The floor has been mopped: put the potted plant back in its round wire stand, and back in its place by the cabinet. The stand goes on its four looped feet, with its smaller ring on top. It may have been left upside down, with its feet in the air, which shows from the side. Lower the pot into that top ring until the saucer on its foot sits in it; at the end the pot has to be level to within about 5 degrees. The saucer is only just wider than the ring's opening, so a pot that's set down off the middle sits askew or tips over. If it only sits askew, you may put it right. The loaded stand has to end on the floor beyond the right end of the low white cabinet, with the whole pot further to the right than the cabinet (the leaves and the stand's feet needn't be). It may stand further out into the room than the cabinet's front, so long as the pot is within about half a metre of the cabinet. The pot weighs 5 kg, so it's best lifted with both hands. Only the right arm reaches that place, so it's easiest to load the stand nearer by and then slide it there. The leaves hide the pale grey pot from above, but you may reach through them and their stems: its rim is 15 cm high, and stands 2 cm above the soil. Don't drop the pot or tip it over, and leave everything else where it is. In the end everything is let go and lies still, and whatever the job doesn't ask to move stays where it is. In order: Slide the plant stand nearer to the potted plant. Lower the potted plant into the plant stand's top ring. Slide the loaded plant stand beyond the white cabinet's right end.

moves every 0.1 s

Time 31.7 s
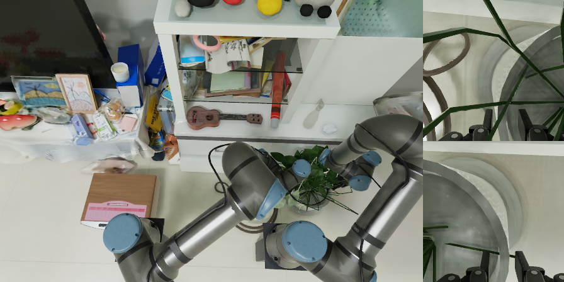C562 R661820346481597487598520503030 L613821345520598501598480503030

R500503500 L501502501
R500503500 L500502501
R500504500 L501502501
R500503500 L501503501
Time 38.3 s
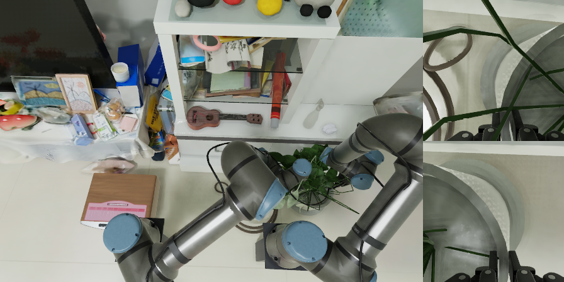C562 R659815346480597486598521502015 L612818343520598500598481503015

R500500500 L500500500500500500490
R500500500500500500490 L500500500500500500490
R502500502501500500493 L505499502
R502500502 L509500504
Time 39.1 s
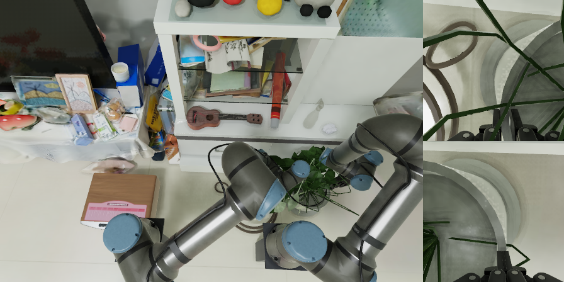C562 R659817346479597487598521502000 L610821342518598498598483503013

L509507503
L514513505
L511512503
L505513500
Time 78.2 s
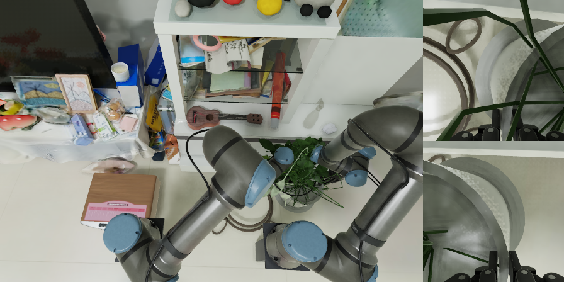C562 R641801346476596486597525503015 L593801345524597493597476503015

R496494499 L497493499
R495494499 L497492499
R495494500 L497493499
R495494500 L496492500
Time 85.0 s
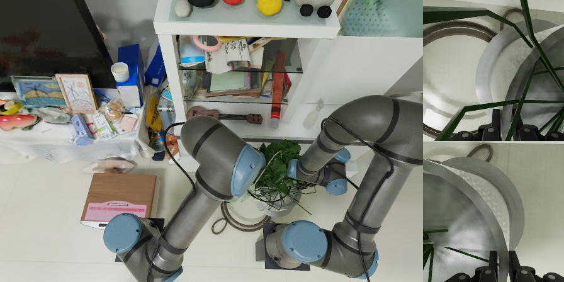C562 R610797340476596486597524503015 L563797339524597493597476504015

R494500499 L495499498
R495500500 L497499498
R496500500 L497499499
R496500500 L497499498
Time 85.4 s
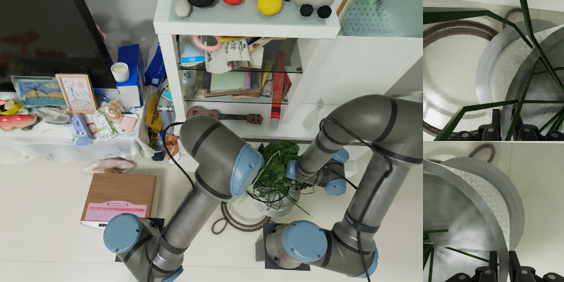C562 R609797339476596486597524503015 L561797338524597493597476504015

R495500499 L496499498
R495501499 L497499498
R496501500 L497499499
R496501500 L498499499
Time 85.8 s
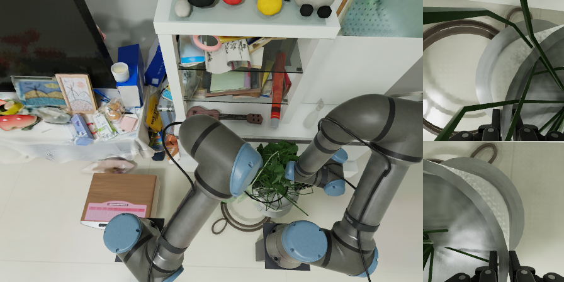C562 R608797339476596486597524503015 L560797338524597493597476504015

R497500500 L498499499
R497500499 L498499498
R496500499 L498499498
R496500500 L497499498
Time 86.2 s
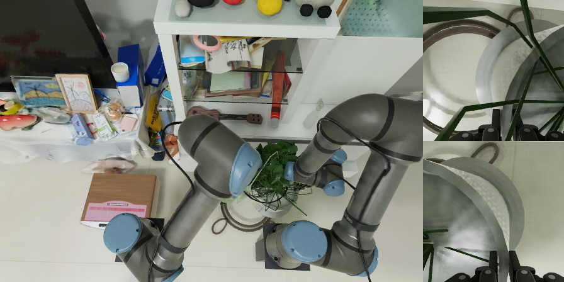C562 R607797339476596486597524503015 L559797338524597493597476504015

R496500500 L497499499
R497500500 L498499499
R497500500 L498499498
R497501500 L498499498
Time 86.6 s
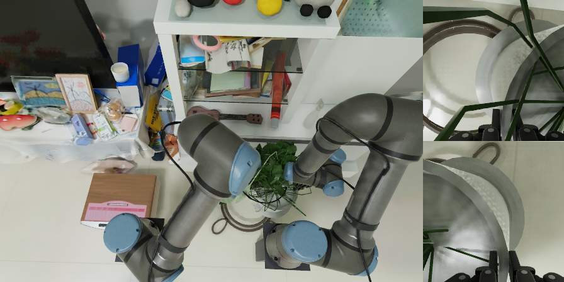C562 R606797339476596486597524503015 L558797338524597493597476504015

R496501500 L498499498
R497500500 L498499499
R498500500
hold
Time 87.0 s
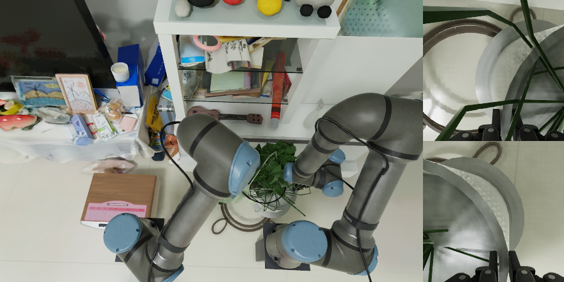C562 R605797339476596486597524503015 L558796338524597493597476503015

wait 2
R498500500 L499499499
R497500500 L498499499
R496500500 L497499498
R495500500 L496499498
R494500499 L495499498
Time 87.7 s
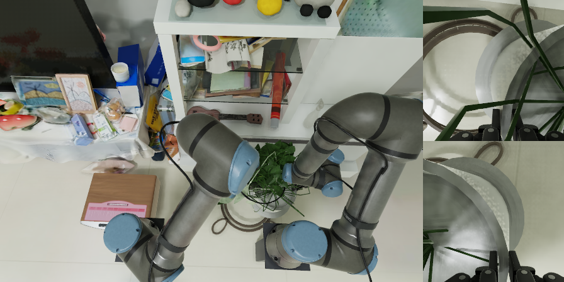C562 R604797338476596486597524503015 L556796337524597493597476504015

R493500499 L493500498
R492501498 L493500497
R491501498 L492500497
R490501498 L491499497
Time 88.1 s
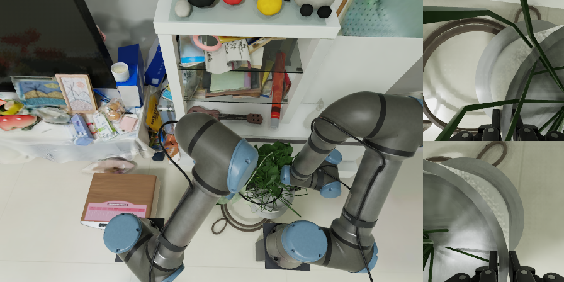C562 R601797338476596486597524503015 L554797337524597493597476504015

R490500499 L491499497
R490500498 L491499497
R491500498 L492499497
R491500498 L491499497
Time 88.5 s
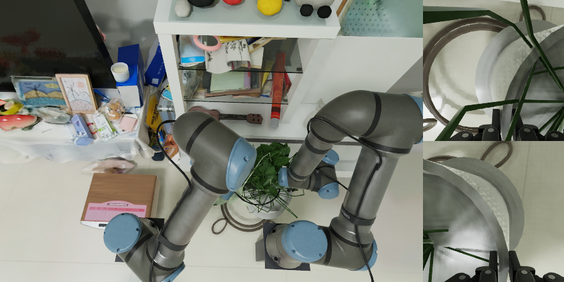C562 R598797337476596486597524503015 L551796336524597493597476503015

R490501498 L491500497
R490501499 L491500497
R491501498 L491500497
R491500498 L492499497
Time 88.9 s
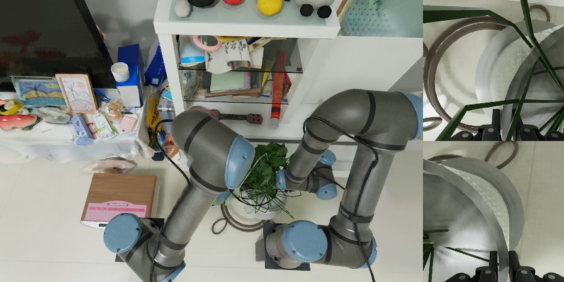C562 R595797336476596486597524503015 L547796336524597493597476503015

R491500498 L492499497
R490500498 L491500497
R490500498 L491500497
R490500498 L491500496
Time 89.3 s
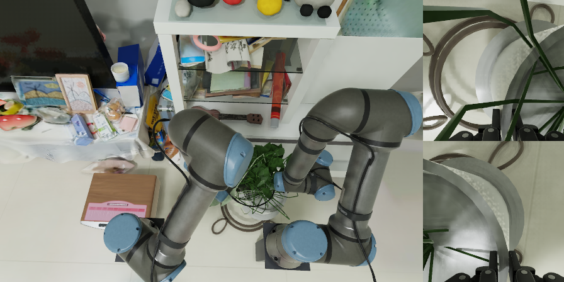C562 R592797336476596486597524503015 L544796335524597493597476503015

R491500498 L492499497
R490501499 L491499497
R490501499 L491499497
R490501498 L491500496
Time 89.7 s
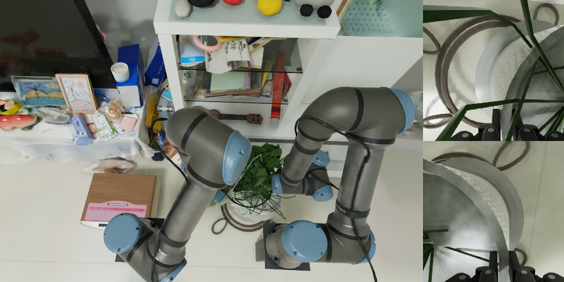C562 R589797335476596486597524503015 L541796334524597493597476504015

R491500498 L492500496
R491500498 L492500496
R490500499 L491499497
R490500498 L491499497
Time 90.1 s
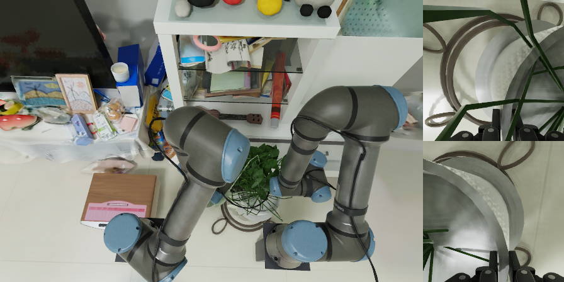C562 R586797334476596486597524503015 L538796333524597493597476503015

R490500499 L491499497
R491500498 L492500496
R491500498 L492500496
R491500498 L492500496
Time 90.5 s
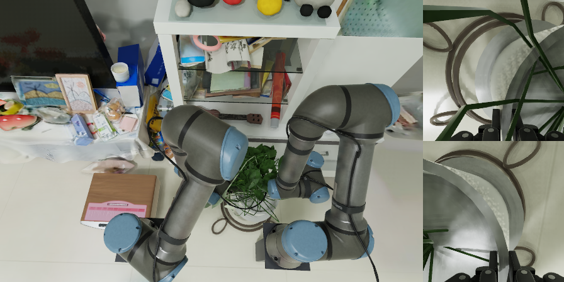C562 R583797334476596486597524503015 L535796333524597493597476503015

R491500499 L492500497
R493500499 L494500497
R494500499 L495500497
R494500499 L495500497
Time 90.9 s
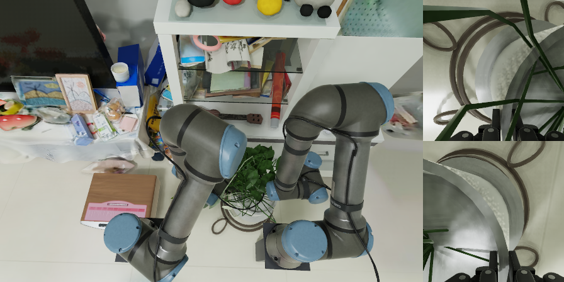C562 R580797333476596486597524503015 L533796332524597493597476503015

R493500499 L494499497
R495500499 L496499497
R496501499 L497499497
R496501500 L497500498
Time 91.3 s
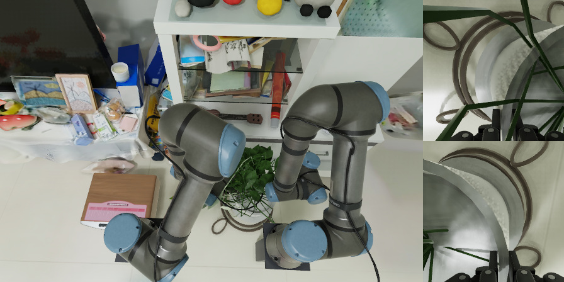C562 R579797333476596486597524503015 L531796332524597493597476503015

R495500500 L496500498
R495500500 L496500498
R496500499 L497500497
R496500500 L497500497
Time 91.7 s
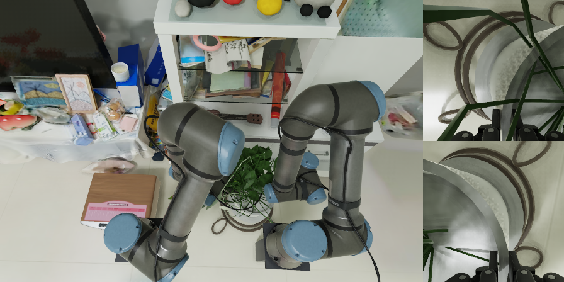C562 R578797333476596486597524503015 L530796332524597493597476503015

R497500499 L498500497
R496500500 L497500498
R496500499 L497500497
R496500500 L497500498
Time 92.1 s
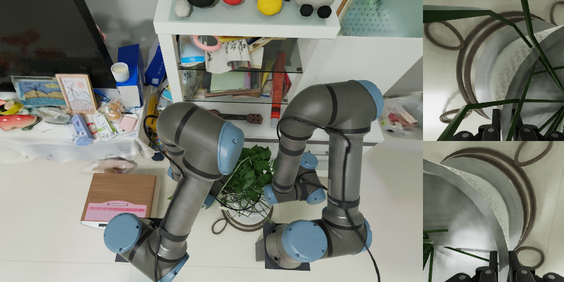C562 R577797332476596486597524503015 L529796332524597493597476503015

R496500499 L498500497
R497500500 L498500498
R497500500 L498500497
R497500500 L498500498
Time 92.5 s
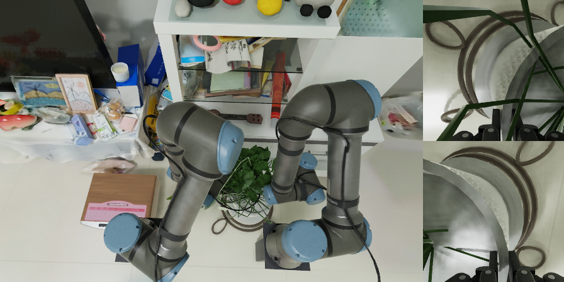C562 R576797332476596486597524503015 L528796331524597493597476503015

R496500500 L497500497
R496500500 L497500497
R497500500 L498500498
L499500498
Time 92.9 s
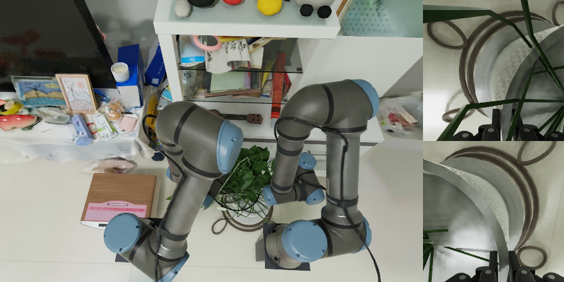C562 R575797332476596486597524503015 L528796331524597493597476503015

L500500498
L500500498
L500500498
L500500498
L500500498
L500500498
L500500498
L500500498
L500500498
L500500498
L500500498
L500501497
R499501500 L500502497
R499502500 L500503497
R499503500 L500504497
R499504500 L500505498
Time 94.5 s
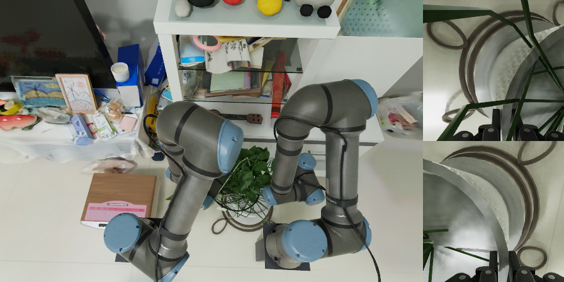C562 R575797332476596486597524503014 L528797331524597493597476503015

R499504500 L500505498
R499504500 L500506498
R499504500 L500506498
R499505500 L500507498
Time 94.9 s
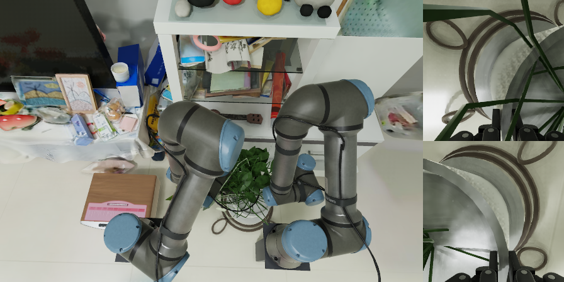C562 R575799332476596486597524503014 L528799331524597493597476503015

R499505501 L500506498
R499503501 L500505498
R499503501 L500504498
R499503501 L500504498
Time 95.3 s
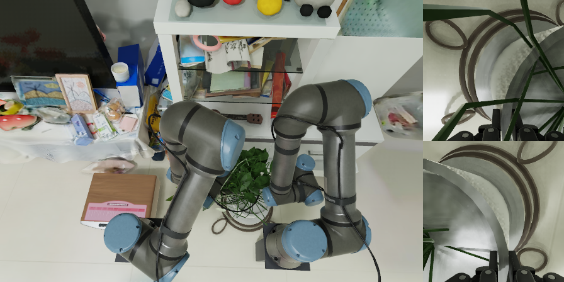C562 R575800332476596486597524503014 L527800331524597493597476503015

R499503501 L500504498
R499503501 L500504498
R499503501 L500504498
R499503501 L500504498
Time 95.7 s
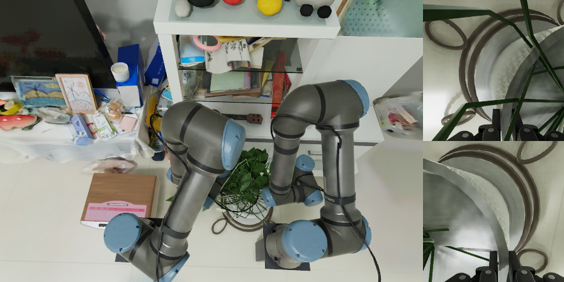C562 R575801332476596486597524503014 L527801331524597493597476503015

R499502501 L500503498
R499502501 L500503498
R499503501 L500503498
R499503501 L500504498
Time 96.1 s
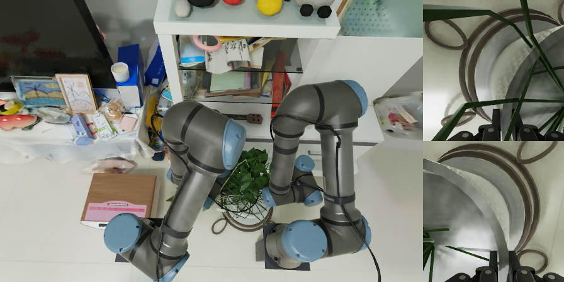C562 R575802332476596486597524503014 L527802331524597493597476503015

R499503501 L500503498
R499503501 L500503498
R499503501 L500503498
R499502501 L500503498
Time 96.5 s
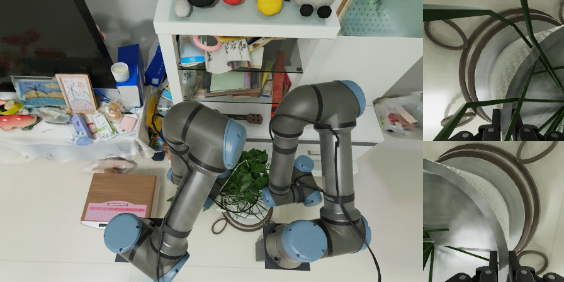C562 R575803332476596486597524503014 L527803331524597493597476503015

R499502501 L500503498
R499502501 L500503498
R499502501 L500503498
L500502498
